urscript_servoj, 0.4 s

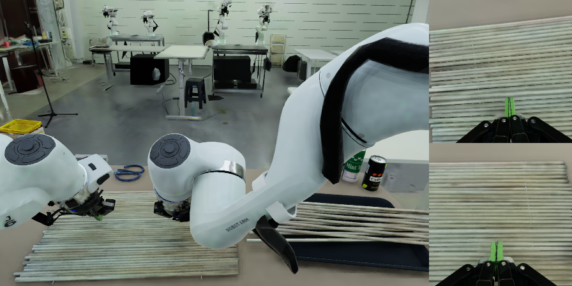R joints 36 19 13 -115 -50 146 85, 473 72 45, 50 4 -87, 7 -100 -1, 0. L joints 11 -12 -20 -159 39 177 -53, 473 300 44, 50 3 -87, 5 -100 0, 0. Camera -89 -15 554, 89 0 -45, 1 -100 2
servoj([0.6367, 0.3375, 0.2192, -2.0057, -0.8708, 2.5453, 1.4854]) # right
rq_move(255) # right
servoj([0.1867, -0.2037, -0.3498, -2.7788, 0.6819, 3.0890, -0.9191]) # left
rq_move(255) # left

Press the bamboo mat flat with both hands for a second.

servoj([0.6484, 0.3593, 0.2057, -2.0000, -0.8887, 2.5529, 1.5045]) # right
servoj([0.2814, -0.1892, -0.4297, -2.7803, 0.7747, 3.1156, -1.0064]) # left
